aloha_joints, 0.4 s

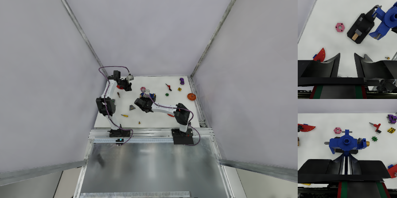R joints 64 107 81 -27 59 46, 308 32 168, 91 -9 -41, -8 -100 3, 16. L joints -2 110 102 -58 38 51, 428 209 188, 30 -63 -71, -88 -47 5, 47. Camera -146 2 970, 49 1 -87, -1 -100 -2
[-0.027, 1.916, 1.778, -1.017, 0.672, 0.890, 0.54, 1.124, 1.872, 1.422, -0.466, 1.033, 0.806, 0.18]

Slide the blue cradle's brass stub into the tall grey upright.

[-0.027, 1.910, 1.750, -0.988, 0.746, 0.915, 0.55, 1.089, 2.034, 1.548, -0.308, 1.100, 0.728, 0.00]
